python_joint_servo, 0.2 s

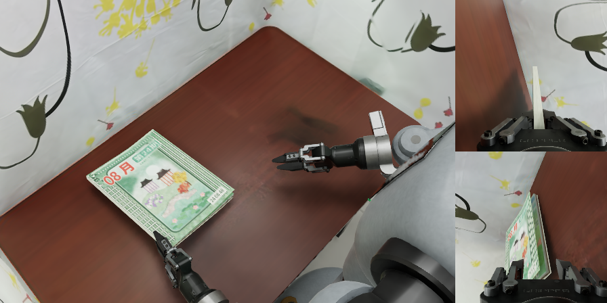R joints -98 37 2 120 104 1 -5, 327 -79 99, 70 64 -33, -13 -34 -93, 43. L joints 108 -67 -23 -105 -95 -13 19, 397 233 71, 99 -12 -13, 9 -25 96, 13. Camera 58 346 953, 37 -36 -85, -70 -72 0
right.servo_j([-1.704, 0.643, 0.040, 2.097, 1.815, 0.026, -0.081])
right.gripper.move(0.043)
left.servo_j([1.893, -1.170, -0.407, -1.832, -1.661, -0.219, 0.330])
left.gripper.move(0.013)

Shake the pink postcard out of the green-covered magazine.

right.servo_j([-1.830, 0.596, 0.098, 2.121, 1.792, 0.108, -0.143])
right.gripper.move(0.049)
left.servo_j([1.899, -1.166, -0.392, -1.849, -1.571, -0.275, 0.323])
left.gripper.move(0.000)
